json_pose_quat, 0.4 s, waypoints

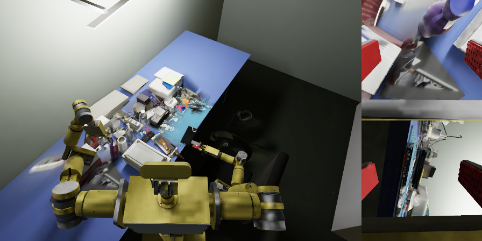R 515 -128 22, 44 90 -3, -22 14 96, 83. L 411 431 227, 1 0 -100, 1 -100 0, 83. Camera -185 -44 1312, 57 0 -82, 1 -100 1
{"right": {"position": [0.515, -0.128, 0.022], "rotation": [0.245, 0.068, 0.716, 0.650], "gripper": 0.083}, "left": {"position": [0.411, 0.431, 0.227], "rotation": [0.001, 1.000, 0.004, 0.004], "gripper": 0.083}}

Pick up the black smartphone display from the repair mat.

{"right": {"position": [0.524, -0.132, 0.007], "rotation": [0.205, 0.188, 0.680, 0.678]}, "left": {"position": [0.411, 0.431, 0.226], "rotation": [0.001, 1.000, 0.004, 0.003]}}
